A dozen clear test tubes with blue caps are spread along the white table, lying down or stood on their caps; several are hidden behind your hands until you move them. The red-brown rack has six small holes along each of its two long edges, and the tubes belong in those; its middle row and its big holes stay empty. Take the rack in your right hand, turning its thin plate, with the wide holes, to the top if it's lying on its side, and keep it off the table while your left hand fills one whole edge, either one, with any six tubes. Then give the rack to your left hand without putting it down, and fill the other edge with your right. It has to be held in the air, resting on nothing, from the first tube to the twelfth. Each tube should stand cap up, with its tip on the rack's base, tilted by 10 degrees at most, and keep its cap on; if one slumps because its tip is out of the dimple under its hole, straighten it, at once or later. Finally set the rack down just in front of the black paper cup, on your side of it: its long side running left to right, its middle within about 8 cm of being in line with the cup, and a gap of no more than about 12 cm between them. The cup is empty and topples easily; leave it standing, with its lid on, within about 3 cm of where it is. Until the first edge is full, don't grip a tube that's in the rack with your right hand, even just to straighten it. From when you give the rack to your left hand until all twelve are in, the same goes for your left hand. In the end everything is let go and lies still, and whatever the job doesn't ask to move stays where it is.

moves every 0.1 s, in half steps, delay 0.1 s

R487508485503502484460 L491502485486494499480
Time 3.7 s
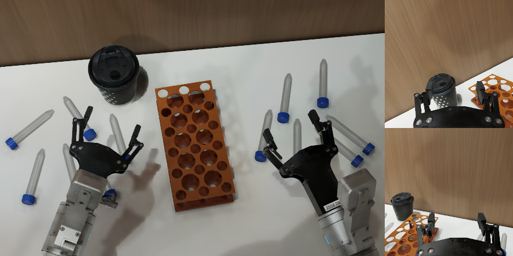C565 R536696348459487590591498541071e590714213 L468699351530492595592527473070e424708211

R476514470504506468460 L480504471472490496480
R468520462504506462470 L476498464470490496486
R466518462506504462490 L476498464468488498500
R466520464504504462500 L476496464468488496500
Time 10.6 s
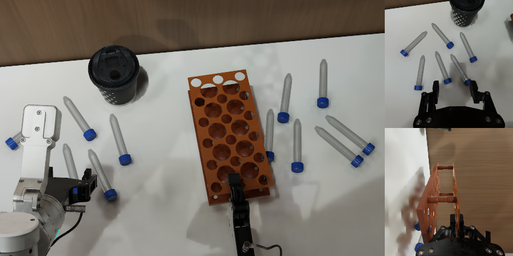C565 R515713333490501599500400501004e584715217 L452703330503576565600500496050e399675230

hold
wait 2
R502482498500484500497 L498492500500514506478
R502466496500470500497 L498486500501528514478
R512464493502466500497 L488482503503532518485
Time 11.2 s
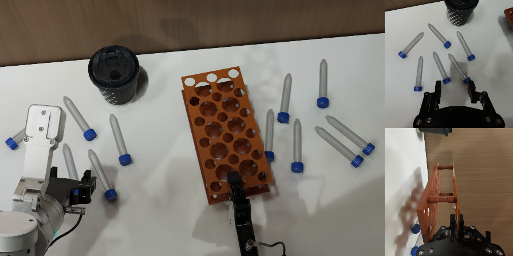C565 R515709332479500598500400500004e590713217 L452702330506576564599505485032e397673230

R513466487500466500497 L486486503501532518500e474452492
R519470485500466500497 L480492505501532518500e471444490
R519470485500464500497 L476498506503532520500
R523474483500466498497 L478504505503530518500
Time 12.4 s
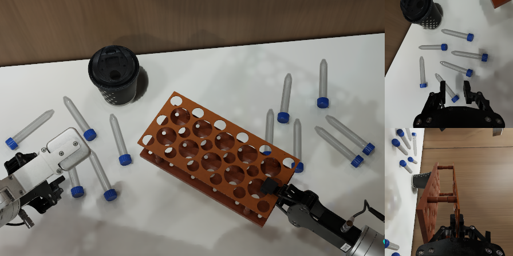C565 R525690320415499552501400499004e628686221 L444704331522580556553538424029e388649226

R529476486500468500497 L484512505503530518500
R529474488500466500497 L484512503501532518500
R529474488500466500497 L484510505501532518500
R529474488500468500497 L486512505503532518500
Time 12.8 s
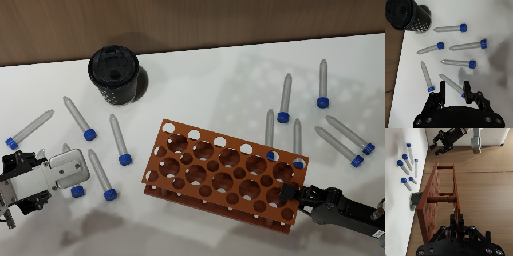C565 R530686316405499531501400499004e629682226 L441707331525582552532544416029e388647226

R527474486500468500497 L488512505503532516500
R516482495500482500497 L486512503501532516500
R506492504 L486512505501532518500
L488512505501532518500
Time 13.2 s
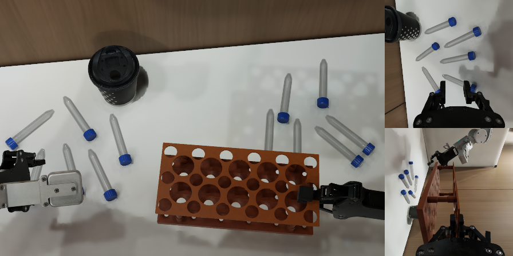C565 R534682314401500515500400499004e628680232 L439709332527584547504547412029e389645228

Re508484505 L488512505501532518500
Re510480507 L486514505503532518500
L488514505503532518500
L488514503501532518500
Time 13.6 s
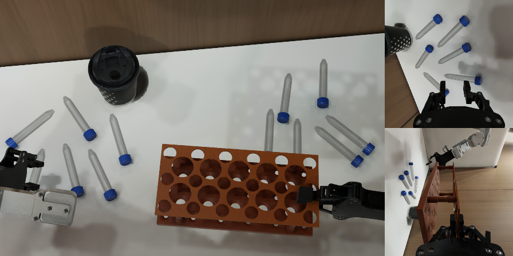C565 R534682314401500514500400499004e629678232 L436712332526587541476547415029e391644230

L490512505501532516500
L490514505503532516500
Re508480505 L488514505503532518500
Re510478507 L490514503501532518500
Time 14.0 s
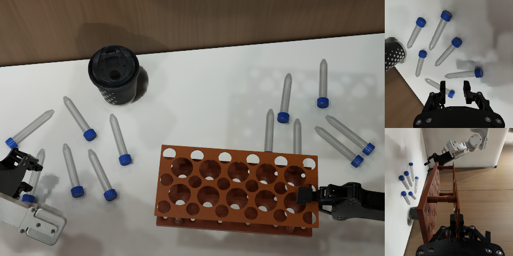C565 R534682314401499514501400500004e630677232 L434715333524590536448543427029e393643234

L490514505501532518500
L490516505501534518500
L492514505503534518500
L492514505503532516500e509508515
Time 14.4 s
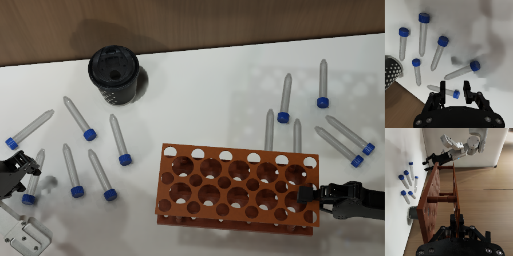C565 R534682314401500514500400500004e630675233 L432718333520593531426535443029e395643238

L494514504501532516500e511510515
Re506482506 L496518504501532516500
Re506482506 L498516504503534516500
L496518504501532516500
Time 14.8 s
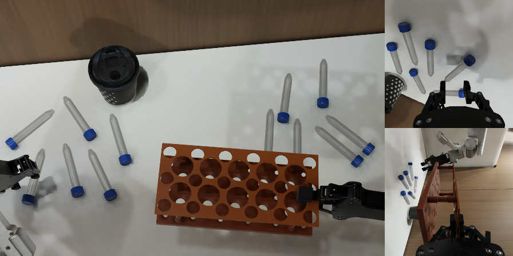C565 R534682314401500514500400500004e631674233 L430721334516595528410525464029e397644241

L494520502501532518500
L496520502501534518500
L498520500501534516500
L500514500499518508500
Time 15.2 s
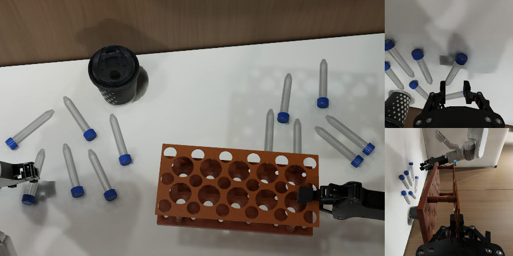C565 R534682314401500514500400500004e631673234 L428724334510596526402513488029e399644243

Re506484506 L500514500499516508500
Re506482506 L500516502501524512500
L504514500499520510500
L504512500499520510500e509486511
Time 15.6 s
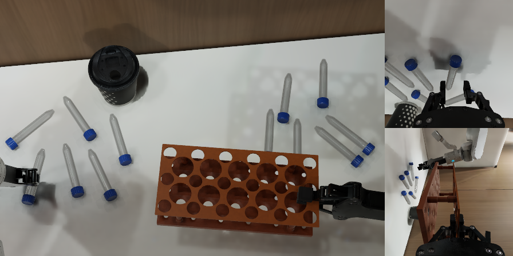C565 R534682314401500514500400499004e632671234 L428726334507597525400507500029e400645244

L502514502501526512500e511482511
L498510502501520512500
L502504500500508506500
L504500500
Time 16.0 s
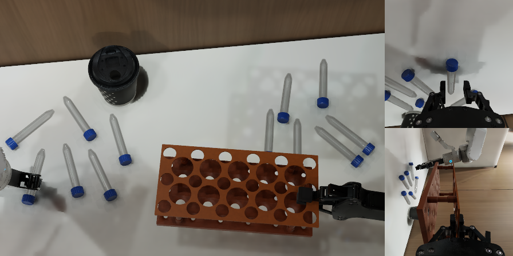C565 R534682314401500514500400500004e632671234 L428729335503597525401500513029e402643246

hold
hold
hold
L504514506
L505528510500502500500
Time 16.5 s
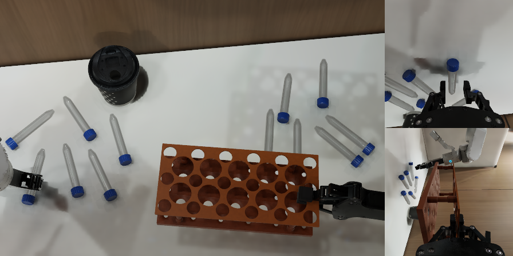C565 R534682314401500514500400500004e632671234 L428729335503597525401499514029e402644247

L504538506
L500538504
L500532502e511494511
L500528502e511490511
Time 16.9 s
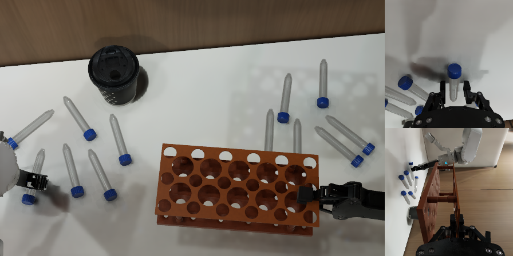C565 R534682314401500514500400500004e632671234 L429735337503597525401499515029e404645249

L496510502500500500471
L498502502502500500471
L500500502502500500483
L500500500500500500488
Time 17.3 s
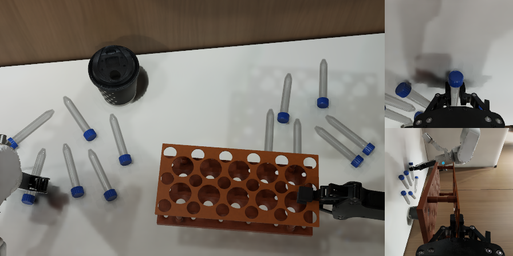C565 R534682314401500514500400500004e632671234 L429737337503597525401500515013e405644250

L498500500500500500488
L498500500500500500488
L500486502
L500472502
L500450502
L502434502
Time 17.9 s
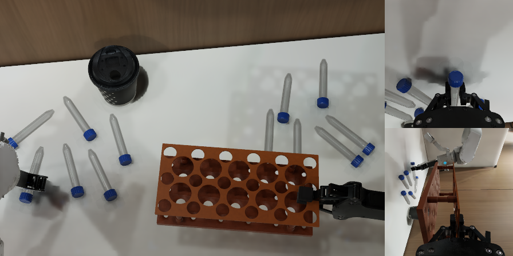C565 R534682314401500514500400500004e632671234 L428734336503597524401499515013e405643249

L502454504e498466496
L504482504e502478500
hold
hold
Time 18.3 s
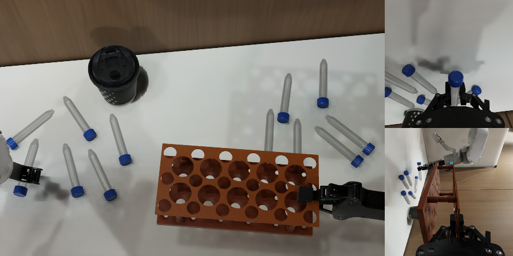C565 R534682314401500514500400500004e632671234 L428727337503597525401499515013e404638249

hold
hold
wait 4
L518472497497488492490
L534442496493474486490
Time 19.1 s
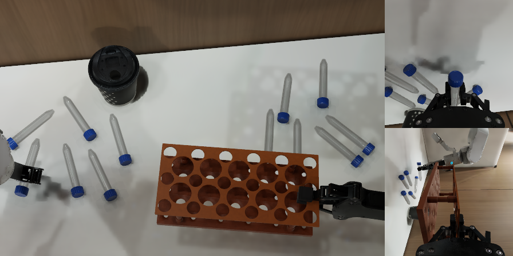C565 R534682314401500514500400500004e632671234 L430726336505597523401502511013e405636249

L548426501491472483490
L552428501491474481490
L552432499489474481490
L552434499489472481490e524454508
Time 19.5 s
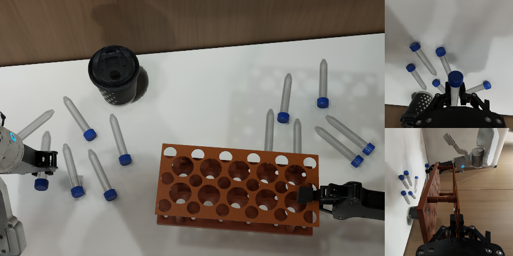C565 R534682314401500514500400500004e632671234 L440713335514597518401515492013e407631250

L554436499489474479490
L552438499489476479490
L556440500487476479490
L560440498485476479490
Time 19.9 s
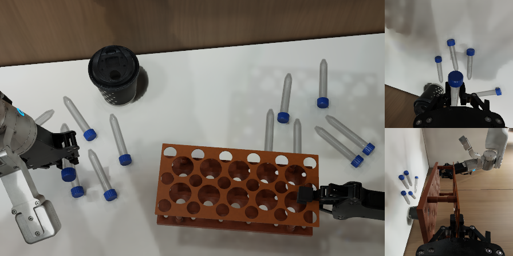C565 R534682314401500514500400500004e632671234 L453700334527596512409529471013e411624251

L560442498485478477490
L560444498485478477490
L562446498483478477490
L566446498484480475490
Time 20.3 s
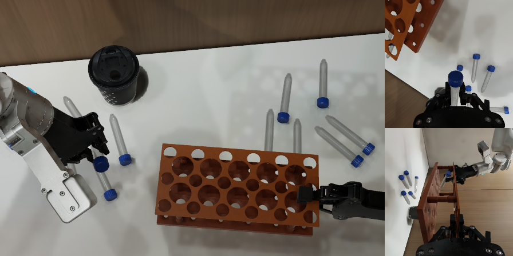C565 R534682314401500514500400500004e632671234 L468687332543590506423540450013e416620253

L566448498484482475490e522482507
L566450496484482475490e524482508
L562454496481482479490
L565456494479484477490
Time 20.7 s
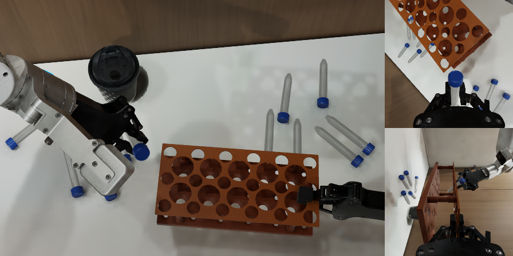C565 R534682314401500514500400500004e632671234 L481678331557582502438545436013e419618255

L568460496479486477490
L564466496479486479490
L542478497487490485490
L542478497487492485490
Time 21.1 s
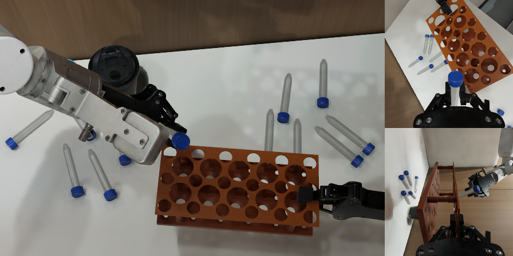C565 R534682314401500514500400500004e632671234 L494670330569572498452544424013e422619257

L557472494481488481490e515500509
L544482495485492485490e514496507
L542484497485492487490
L556476498479488483490
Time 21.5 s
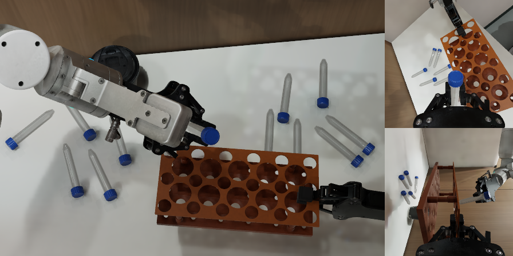C565 R534682314401500514500400500004e632671234 L505664329578562495464538415013e425619258

L544484497485492487490
L544488497485492485490
L560482496479490481490
L545490493485494487490
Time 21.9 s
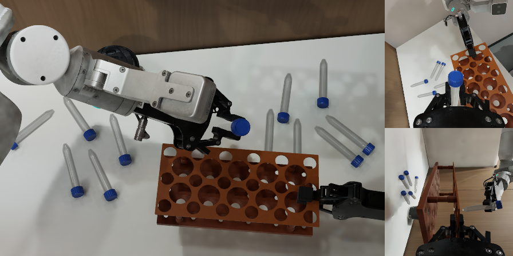C565 R534682314401500514500400500004e632671234 L516660328586551493475530408013e427621260

L547492493483494487490
L561488494475490482490
L544496495483494489490
L538502494485494489490
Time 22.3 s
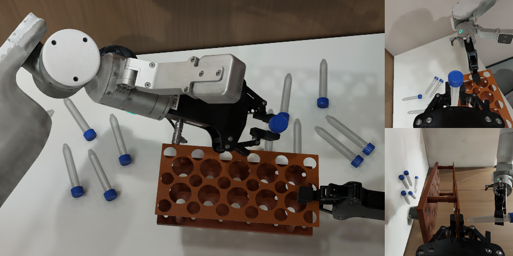C565 R534682314401500514500400500004e632671234 L526658327590542491482520404013e430623262

L544500497483492487490
L547506493483494489490
L526502496488496493490
L520506497490498493490
